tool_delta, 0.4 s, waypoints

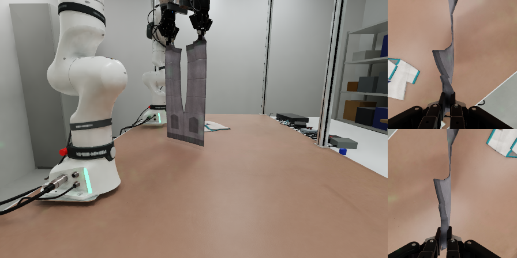R 34 -200 1065, 0 100 0, 71 0 71, 12. L -134 -201 1231, 0 100 0, -71 0 -70, 11. Camera 340, 0 21 98, 100 0 0

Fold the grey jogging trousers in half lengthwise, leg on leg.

R500500500500500500488 L499500503500500500489
